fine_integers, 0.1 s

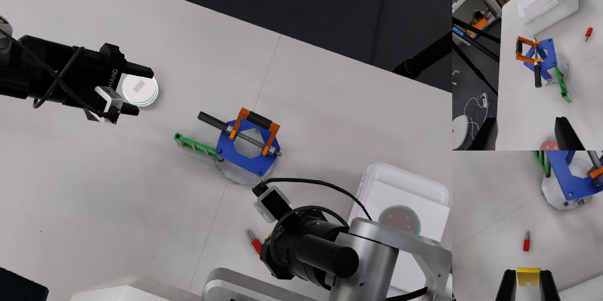R 189 -69 176, 3 36 -93, 85 -49 -16, 23. L 337 234 222, 22 -80 -55, -86 11 -50, 58. Camera 165 19 1067, 15 5 -99, 33 -94 0
18861,-6934,17553,-24600,-13710,-3000,2293,33692,23370,22220,14237,-20846,12787,5778

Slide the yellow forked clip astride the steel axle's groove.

20191,-6659,19712,-23407,-14039,-4397,0,33691,23373,22209,14236,-20836,12798,5849
